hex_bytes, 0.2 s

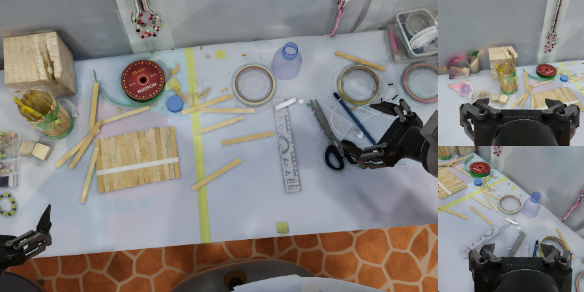R 243 858 291, -44 76 48, 61 -14 78, 84. L -324 822 147, 5 57 82, 100 0 -6, 102. Camera 1004, 0 96 28, 100 0 0

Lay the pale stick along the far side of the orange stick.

8F37018D08DF74F640496800800800800800800000
